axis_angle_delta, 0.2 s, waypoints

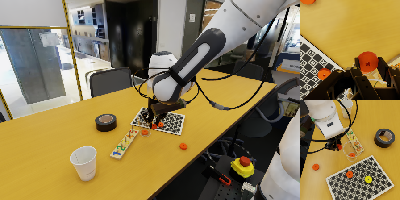R 491 -8 105, 12 -6 -99, 37 93 -1, 35. Camera 106 463 527, 60 -68 -43, -74 -67 2

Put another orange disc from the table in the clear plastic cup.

position: -0.2 0.2 5.4; rotation: 0.34 0.50 -0.79 6.0; gripper: 2.0
